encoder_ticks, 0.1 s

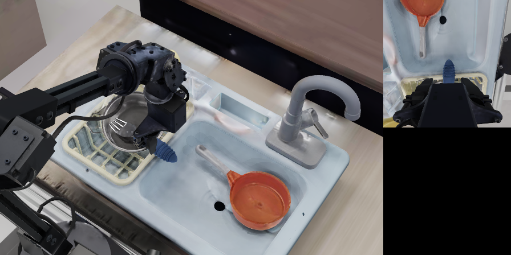R joints 3 -15 39 2 61 95, 222 13 106, 1 1 -100, -100 8 -1, 43. Camera -161 -312 794, 49 35 -80, 58 -82 0
2081,1882,2493,2076,2742,3133,43

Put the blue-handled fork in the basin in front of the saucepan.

2087,1882,2502,2069,2736,3138,44
